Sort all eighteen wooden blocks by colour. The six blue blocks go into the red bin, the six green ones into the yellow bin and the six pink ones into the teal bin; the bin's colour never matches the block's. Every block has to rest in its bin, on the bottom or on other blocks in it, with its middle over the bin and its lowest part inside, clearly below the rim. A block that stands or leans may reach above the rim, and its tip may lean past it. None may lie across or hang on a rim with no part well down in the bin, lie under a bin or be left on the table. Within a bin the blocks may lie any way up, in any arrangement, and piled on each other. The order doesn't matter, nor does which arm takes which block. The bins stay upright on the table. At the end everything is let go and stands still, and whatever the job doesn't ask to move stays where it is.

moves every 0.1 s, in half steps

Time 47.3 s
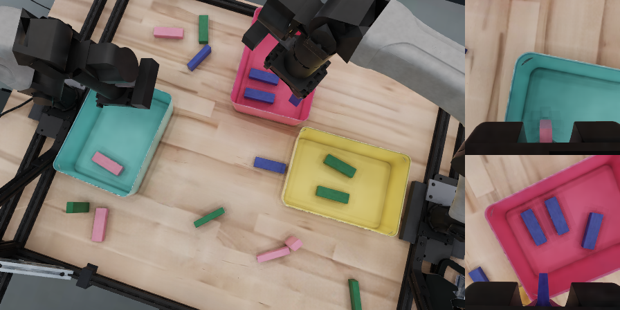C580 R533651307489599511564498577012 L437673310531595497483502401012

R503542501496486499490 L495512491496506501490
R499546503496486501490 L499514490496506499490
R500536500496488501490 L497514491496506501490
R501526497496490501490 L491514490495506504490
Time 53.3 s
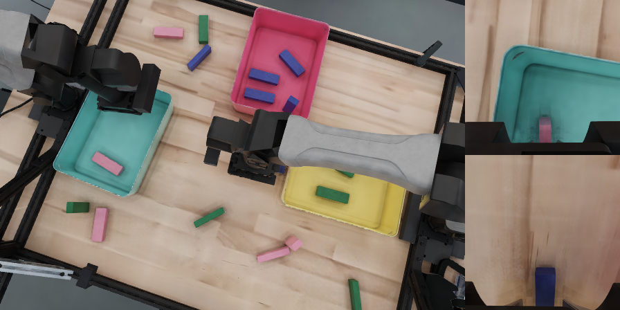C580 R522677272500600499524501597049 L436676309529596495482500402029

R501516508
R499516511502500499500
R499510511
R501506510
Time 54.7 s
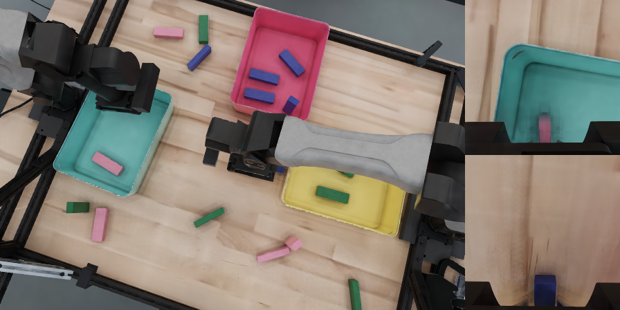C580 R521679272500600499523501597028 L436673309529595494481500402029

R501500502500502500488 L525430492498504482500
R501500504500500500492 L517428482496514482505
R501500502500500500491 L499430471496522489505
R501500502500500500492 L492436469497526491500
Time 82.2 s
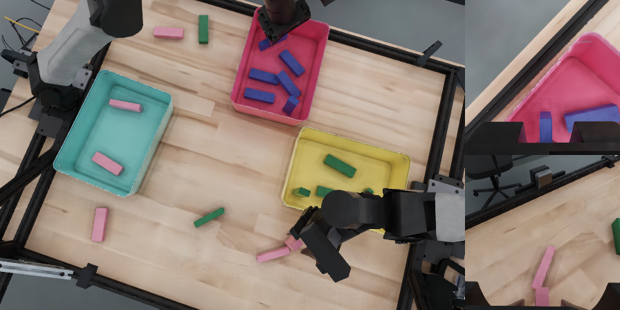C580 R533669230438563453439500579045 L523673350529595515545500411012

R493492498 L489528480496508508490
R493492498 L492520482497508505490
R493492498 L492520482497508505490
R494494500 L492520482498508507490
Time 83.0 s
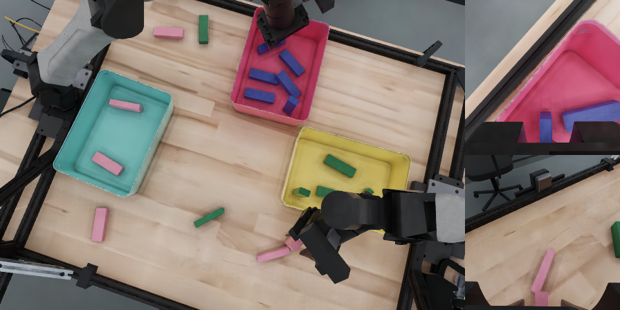C580 R532668229438562452439500579045 L522675348527595513543500409012

L496506493
hold
hold
L503496501
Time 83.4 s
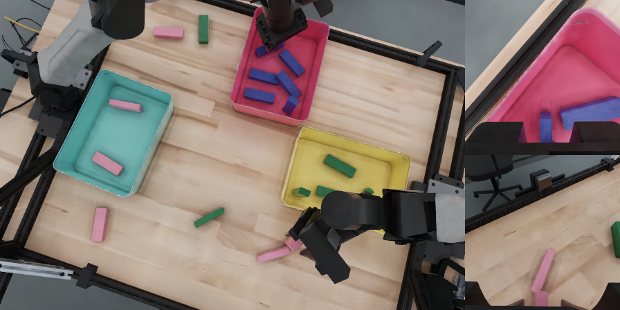C580 R532668229438562452439500579045 L522677347526596512542500409012

L503494501
L503496503
L503496501
L503496501
L503496501
L503496501
L503496501
L503496501
L503496501
L503496501
L503496501
L503496501
L503496501
R500500500500500500468 L511468503504500492517
R500500500500500500468 L523438505505500484517
R500500500500500500482 L522440503505500484515
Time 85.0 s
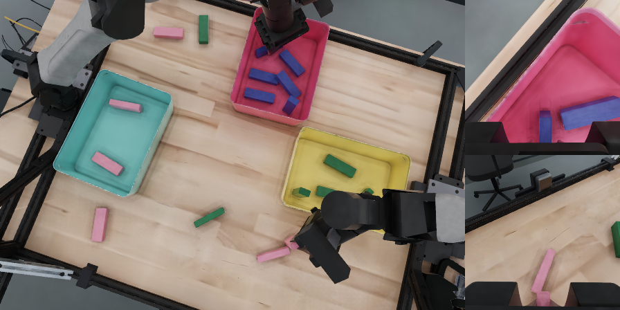C580 R532668229438562452439500579012 L522676347526596512542500409030

R500500500500500500495 L515414501506500485500
R500500500500500500495 L508388499504500486500
R491486503501500504495 L497366503504488486511
R483472506501500508490 L488358508503476484511
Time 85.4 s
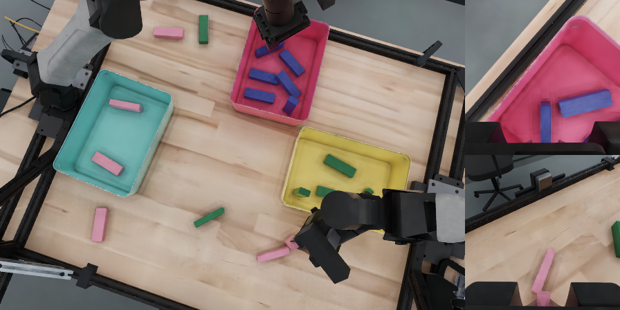C580 R531667229438562452439500579012 L520668346525596511543500410037

R481466506502502512490 L489374510503472484507
R495448510502504512490 L470404516501462489513
R510430518500506513490 L447432519501456496513
R508406531501514515490 L430454523500452500508
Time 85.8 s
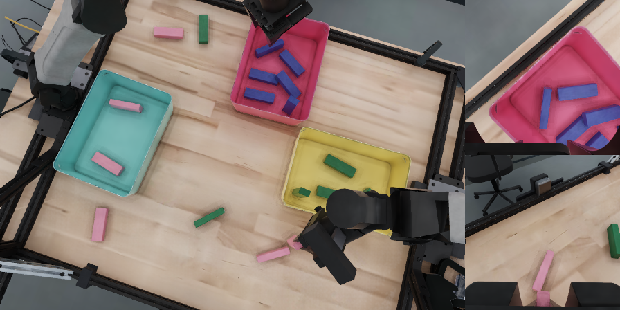C580 R533662231437562453440499580012 L515658345525596513555497417056

R501394540503518516490 L426466531500450500500
R501400540502520512490 L433472535502452499500
R488414552502528506490 L432476537503448497500
R475426565503534501490 L428478536505446496500
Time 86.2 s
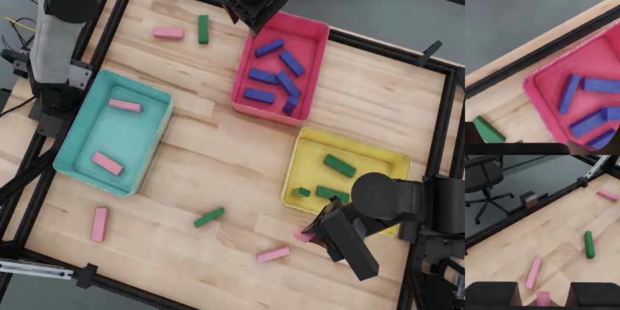C580 R533648236431560459447498585012 L504657348518597516572498431056

R476446554503530501490 L443476531505456496500
R464462558502530499490 L442480534506452494500
R459478562502530493490 L435486534506448494500
R445480571502534493490 L419494535505442496500
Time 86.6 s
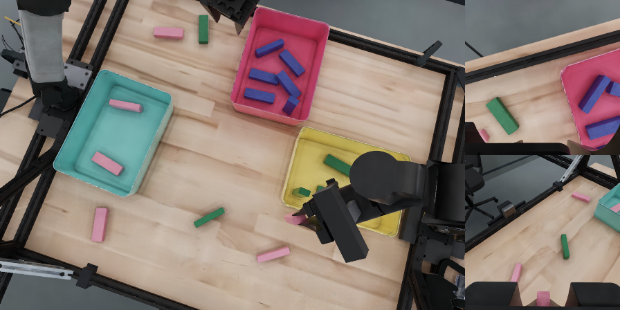C580 R526641245427561468459497591012 L495658351514597520586498449056

R442474572501534497490 L421498541507438496500
R438476569502532499490 L425510542507436496500
R437480569501532497490 L431520540507436496500
R435488566501530497490 L444534533508444497500
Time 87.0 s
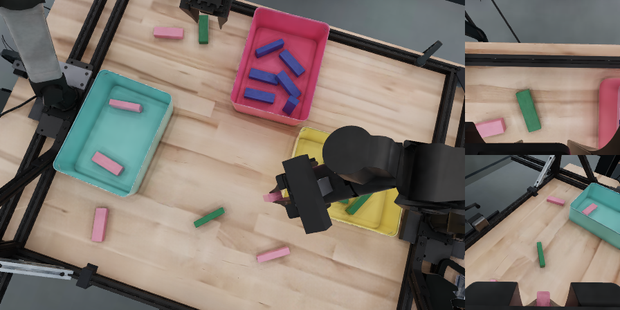C580 R515637254424561479471497596012 L484663356508597524597498475056

R433492566499530498490 L459542528506452500500
R433494566500530500490 L468546523505460503500
R431494567500530500490 L476540523505468503500
R431494565501528502490 L477542520504474505500
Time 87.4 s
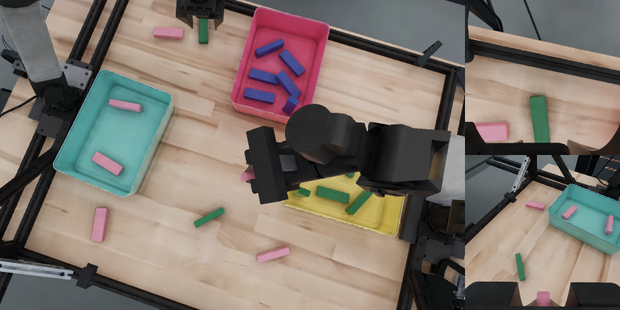C580 R504636263422562487482498598012 L481670358504596527600498491056

R428494564501528502490 L479542520504478505500
R428496564501528502490 L478544518503482508500
R427498566501528502490 L478540516501486508500
R429500566501528502490 L480534515503488508500
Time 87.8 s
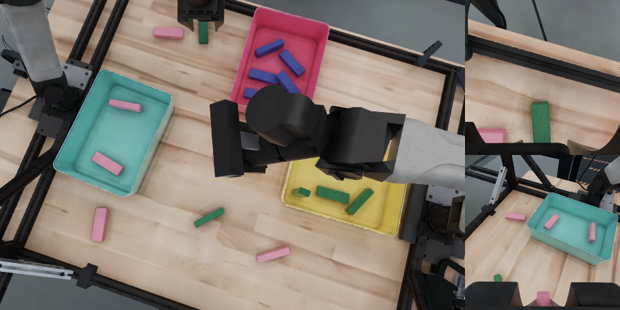C580 R490635271420560496492497600012 L481674359503596527600498497056

R431502567500528500490 L484528516502490506500
R433504564500528500490 L486526515502492506500
R433504564500528500490 L488524515503492503500
R433504566500528500490 L490522514503494503500
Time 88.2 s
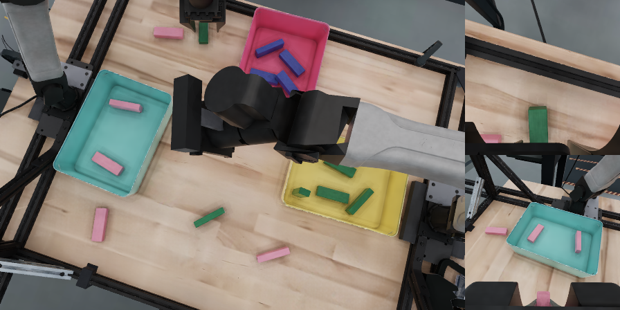C580 R478635279420560503502497600012 L482676360504596528600497498056

R431504567498528501490 L485518511502494506500
R432506569499528503490 L482518510500494506500
R432508569499528504490 L482516510500494506500
R433510566500528506490 L482514510502494506500
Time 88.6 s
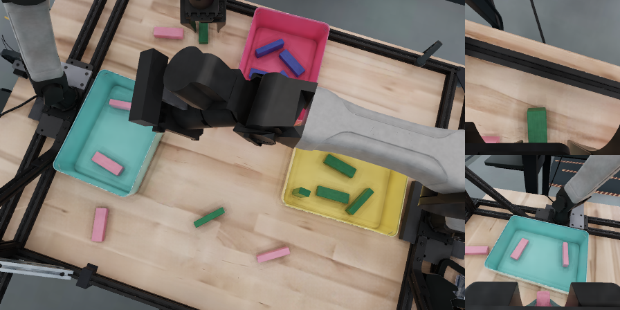C580 R465634288419558511512498599012 L482677360504596528600497498056

R433520564502528512490 L482512510502494506500
R435530564503528516490 L482512510502494506500
R449554557500526513490 L484512509502494506500
R460572551499524509490 L489510506501496504500
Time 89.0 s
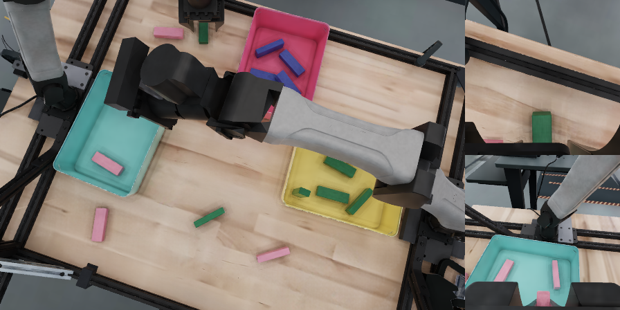C580 R454638295416550520522498598012 L481678361501596529600499500056

R470588537496522501490 L494506502
R475596527495522497490
R485572520495518497490
R489560512497516499490
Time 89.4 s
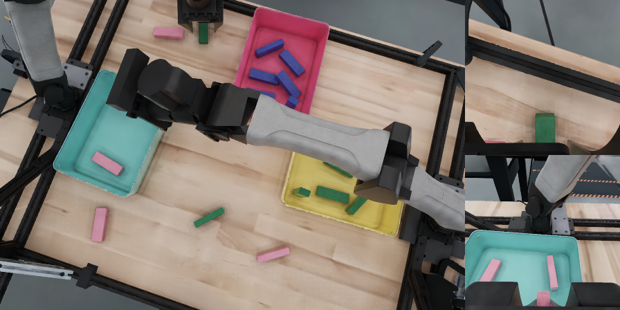C580 R451651298418552525529499596012 L480679361500596529600500501056

R488546508497514499490
R492540507497512499490
R496556501496510493490
R497560499495508491490
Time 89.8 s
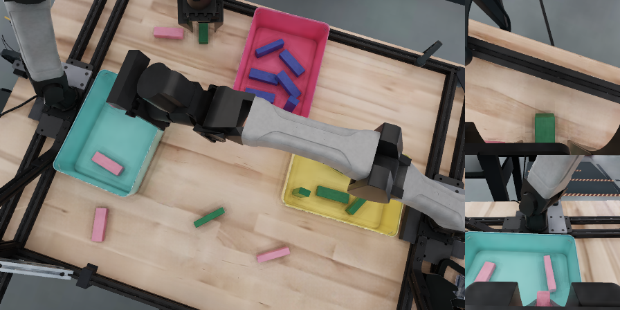C580 R450655300419552528533500595012 L480679361500596529600499501056

R497546499497508492490
R498538501499506496490
R499530503499506498490
R498526501
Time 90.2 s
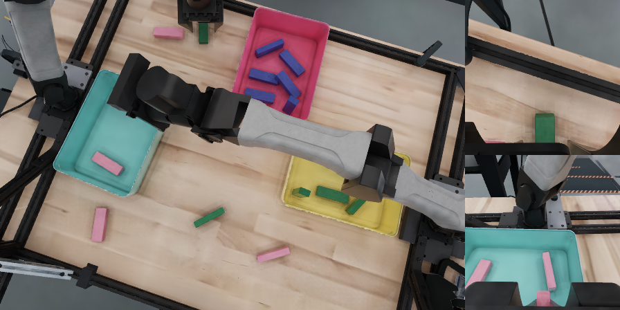C580 R449658300420553528534500594012 L480679361500596529600499501056

R506538498497506492490
R508544497497506492490
R508548499497504491490
R509554497497504491490
R509556497496504489490
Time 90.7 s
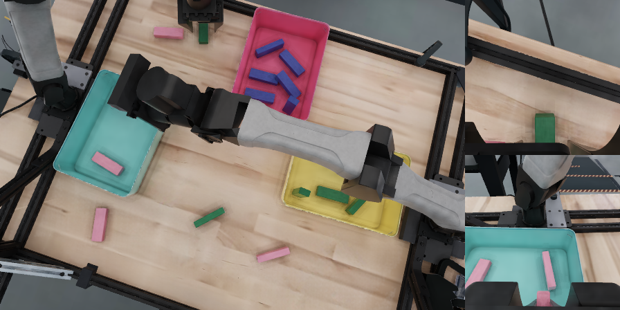C580 R449659300420553529534500594012 L480679361500596529600499501056

R510556499496504489490
R509548497497504491490
R506538498498504494490
R506532498498504494490
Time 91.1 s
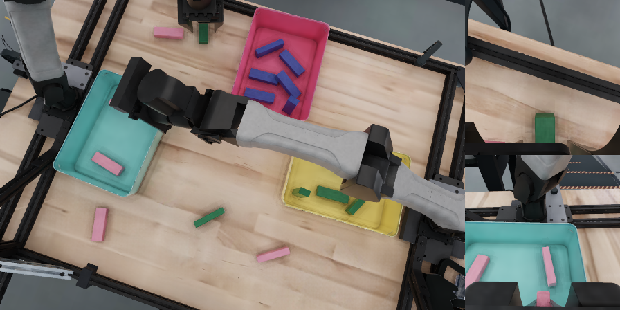C580 R450662300421555528534500594012 L480679361500596529600499501056

R508534499497504492490
R508532499498504494490
R506530498498504494490
R506526498498504494490
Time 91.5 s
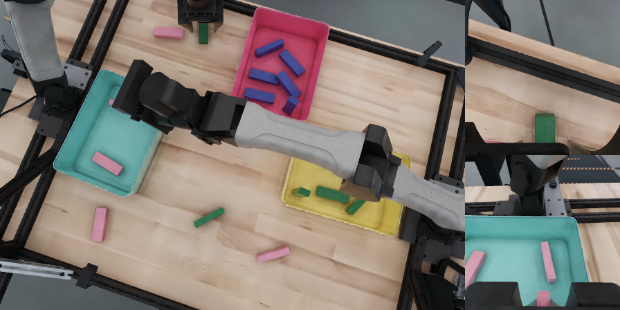C580 R451665300423557529535500594012 L480679361500596529600499501056

R502506499
hold
R497500497
R497500497
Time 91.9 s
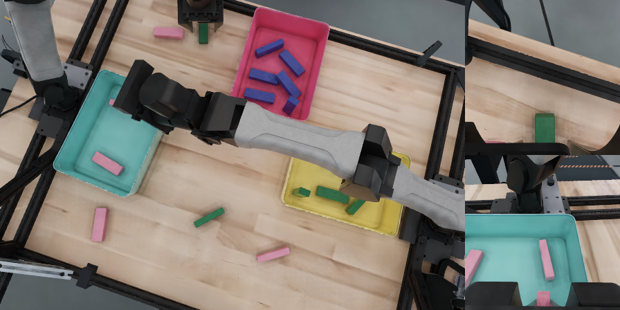C580 R451666300424558530537500593012 L480679361500596529600499501056

R497500497
R495494497
R495490497
R495490497
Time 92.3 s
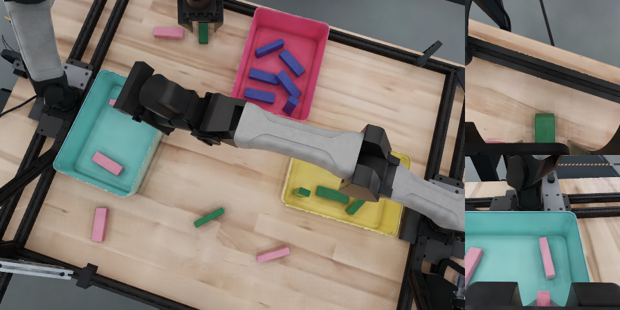C580 R451667300424558530536500593012 L480679361500596529600499501056

R496490499
R497492499
R498496501
hold
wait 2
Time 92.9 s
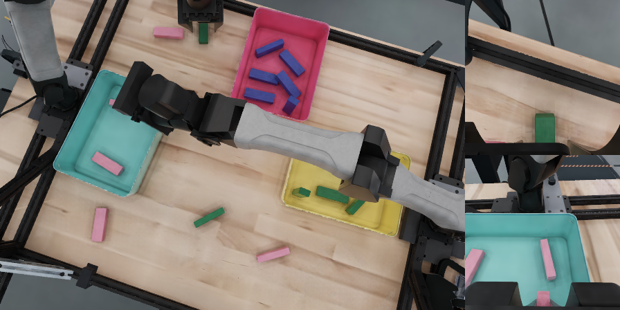C580 R451666300424558530536500593012 L480679361500596529600499501056

R497468499502498506518 L500498500500500500466
R494436496503498509518 L500498500500500500466
R494422494504498511516 L500498500500500500481
R509408489503498509500 L500498500500500500491
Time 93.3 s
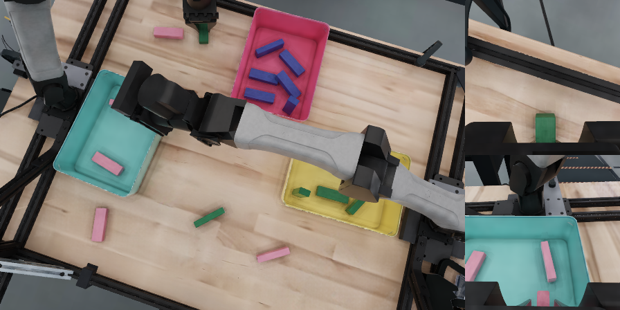C580 R450665300423557530536500593028 L480679361500596529600499501022

R524398484503498508500 L500498500500500500490
R544394467501496504500 L511482503503500495491
R555390455501494502500 L523466505505502490490
R560410440501490497510 L525440498507504489490
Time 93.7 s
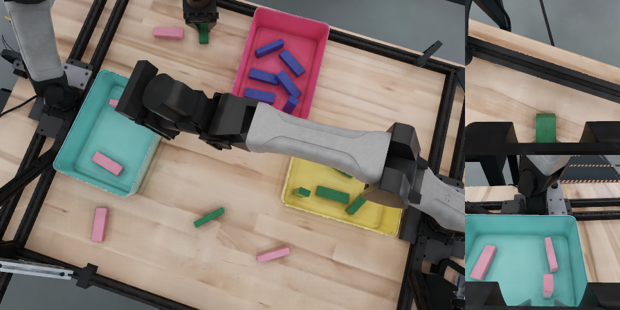C580 R456657295424559528535500594031 L480678361500596529600500501021

R563434431500488494510 L525414492506506487490
R560460432499488492506 L532390481508514485490
R558474439499488490500 L546382472510524480490
R551476451499490492500 L545394464509528482490
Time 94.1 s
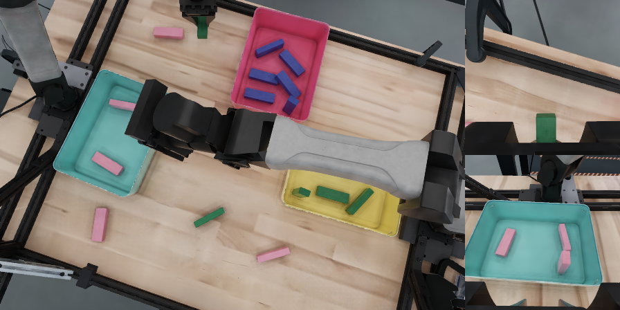C580 R464655284427564523530500595039 L481667358504595530600497496021

R557472450499488490500 L546406453506534485490
R567468440501486489500 L546414447504540486490
R552464453500488494500 L539432460504532488490
R552462447500488494500 L546434453504536486490
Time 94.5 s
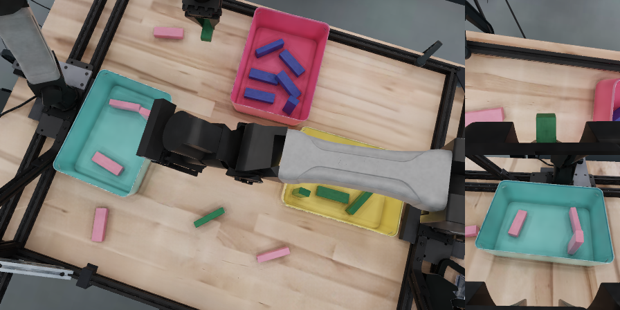C580 R471655277430569519526499597039 L485659351511595530598495481021

R559468443499486492500 L550434446504540488490
R573476434500484487500 L559442430505548490490
R575476427500482487500 L567452421503552491490
R574476425500480487500 L567462421502552493490
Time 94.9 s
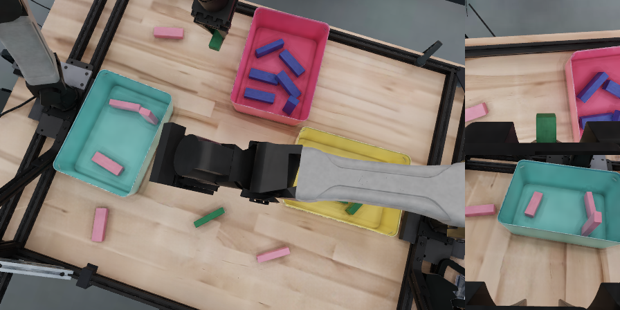C580 R480656266435575514519498598039 L493653341521594528591492460021

R575476427498480486500 L565472424503552495490
R574478431498480486500 L565484424503550495490
R574480431498480488500 L563490422503550497490
R575482429498478488500 L567490421503550495490
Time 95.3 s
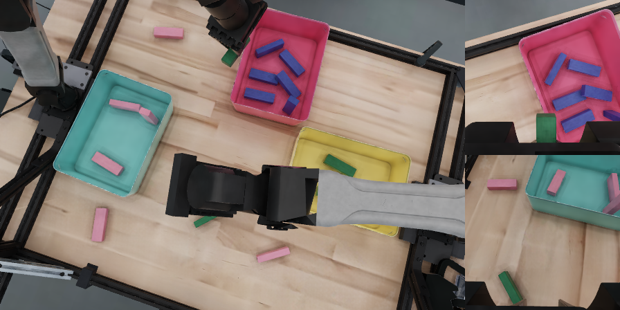C580 R489656255442581508511497599039 L501650330529593524579491439021

R577484426498478486500 L569486422504550492490
R577486426498476486500 L569488422504548492490
R575488429498476488500 L571490422504548492490
R578492430500476487500 L573494421504546492490
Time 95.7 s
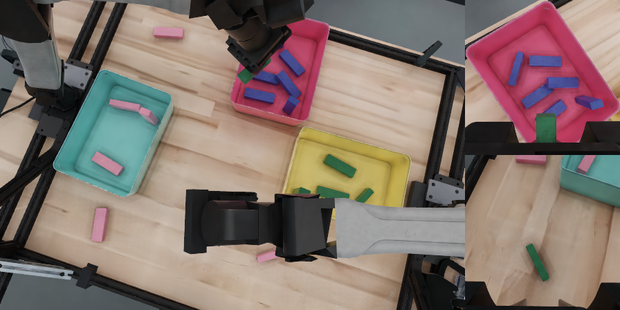C580 R499657243449586502500497600039 L511648319537591518563490423021

R579494432499476485500 L570496420504546492490
R577498433499476485500 L569498421505546490490
R575502435499474485500 L568498419505546490490
R576510437499474485500 L568498419505546490490
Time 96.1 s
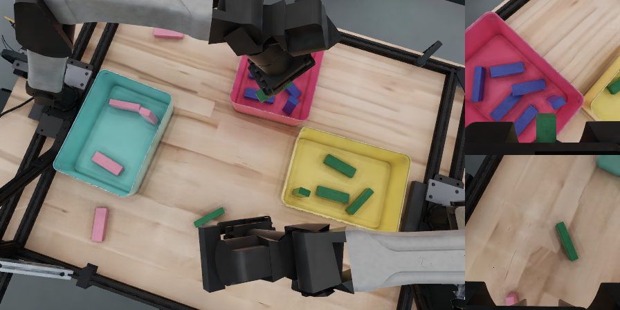C580 R508660232458591497488497599039 L521648308544589511545489411021

R574516438499474485500 L570498418505544490490
R568530450499478484500 L565500417506544492490
R561542461499482484500 L563500416506544492490
R551548477499486484500 L561502417507542489490
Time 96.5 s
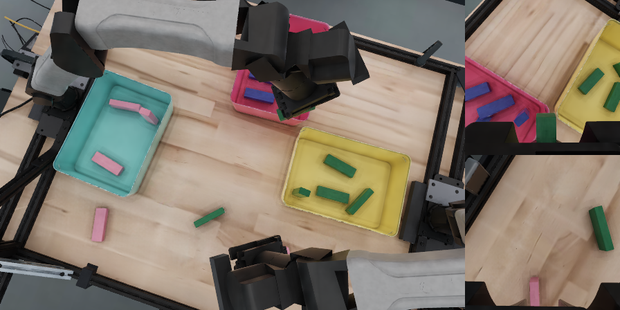C580 R515665223465594494478498597039 L532648296550586504525489404021

R544556486501488485500 L561502417506542487490
R527556491500490487500 L559506417507542483490
R521558493500492487500 L561508417506540479490
R520550498501494489500 L557520418508540479490
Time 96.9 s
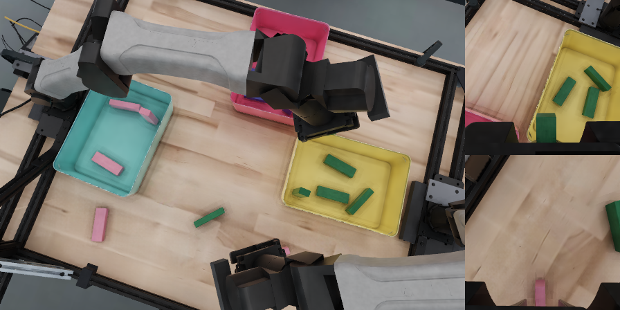C580 R516671222468595493475498597039 L542648285559581496506490401021

R521542499499496490500 L556532420508540480490
R521536499499496492500 L539558434509536489490
R521534501499496492500 L527578449511534496490
R520532502499496492500 L508588466513526506490
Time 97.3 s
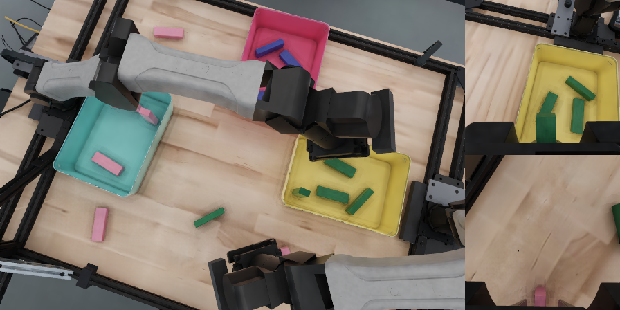C580 R515674221469595493475498597039 L550653277565575489490494401021

R518530504499496492500 L495598478513522513490
R518526504498496494500 L492582482508516512490
R516520505498496494500 L490572482506514511490
R518518504498498494500 L492562482505512509490
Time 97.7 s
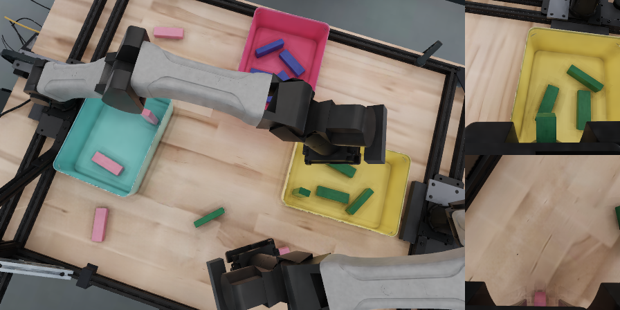C580 R514676221469595493475498597039 L549661277562578488485497401021

R521518506500498494500 L492552482504510507490
R521516506500498494500 L492556482503508508490
R521516506500498494500 L490560482503508509490
R521516506500498494500 L490552482503508508490
